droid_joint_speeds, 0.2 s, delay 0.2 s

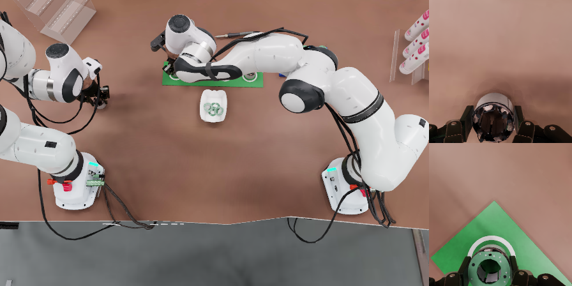R joints 50 63 11 -58 -15 133 16, 453 172 39, 16 18 -97, 76 -65 1, 47. L joints -11 -2 2 -173 -1 170 -18, 292 489 27, -1 0 -100, 21 -98 -1, 47. Camera -238 3 1142, 31 -1 -95, 2 -100 1

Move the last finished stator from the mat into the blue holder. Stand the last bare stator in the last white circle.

[-0.42, -0.76, 0.16, -1.07, 0.07, 0.30, -0.51, 0.92, -0.08, -0.63, -0.14, 0.16, -0.09, -0.81, -0.14, 0.92]
